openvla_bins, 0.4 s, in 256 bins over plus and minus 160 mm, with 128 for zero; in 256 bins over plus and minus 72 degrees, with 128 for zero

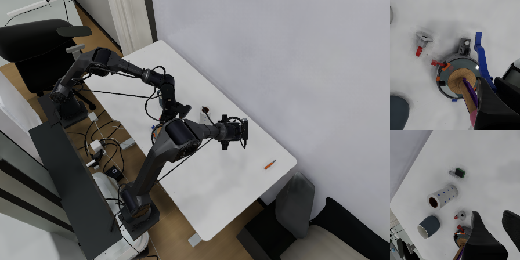R 118 10 1078, -6 1 100, 1 100 -1, 33. L -114 -28 1147, -2 70 72, -43 64 -64, 13. Camera 1095, 0 -55 -84

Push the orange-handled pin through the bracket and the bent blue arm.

187 166 144 114 135 101 86 126 128 134 132 131 134 0
